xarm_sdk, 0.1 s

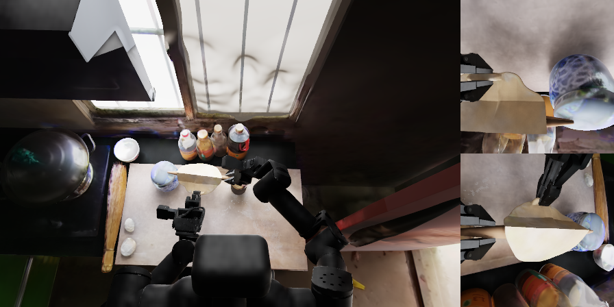R 444 5 144, 5 57 -82, 100 -9 0, 18. L 379 137 108, 70 -5 -71, 71 -4 70, 10. Camera 77 7 1286, 39 0 -92, 2 -100 1
right.set_servo_cartesian([443.8, 4.7, 144.3, 179.9, -34.8, 85.1])
right.set_gripper_position(142)
left.set_servo_cartesian([378.6, 136.7, 108.4, 135.2, 0.6, 86.3])
left.set_gripper_position(79)

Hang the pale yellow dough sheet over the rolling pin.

right.set_servo_cartesian([443.8, 4.7, 144.3, 180.0, -34.8, 85.1])
right.set_gripper_position(0)
left.set_servo_cartesian([380.9, 137.7, 107.3, 135.1, 0.6, 86.4])
left.set_gripper_position(59)
